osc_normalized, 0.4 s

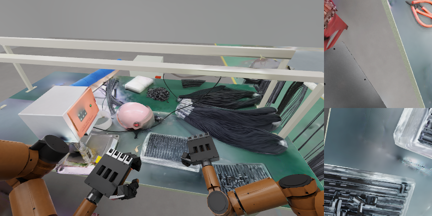R 553 -183 75, 12 -7 -99, -83 54 -14, 22, tips -95 -80 143, -91 -105 141, -61 -115 141, -37 -90 42, -19 -109 35. L 397 115 159, 17 -37 -92, 98 17 11, 41, tips -94 77 146, -98 118 149, -73 135 148, -37 90 43, -18 109 35. Base. Head 0 39. Camera 95 -1 787, 78 0 -63, 0 -100 0

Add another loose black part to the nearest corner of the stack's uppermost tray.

[0.006, 0.043, -0.028, -0.001, 0.002, 0.013, 0.72, 0.000, 0.000, 0.000, 0.000, 0.000, 0.000, 0.000, 0.000, 0.000, 0.000, 0.000, 0.000, 0.000, 0.000, 0.000, 0.000, 0.000, 0.000, 0.000, 0.000, 0.000, 0.47, 0.000, 0.000, 0.000, 0.000, 0.000, 0.000, 0.000, 0.000, 0.000, 0.000, 0.000, 0.000, 0.000, 0.000, 0.000, 0.000, 0.000, 0.000, 0.000, 0.000]
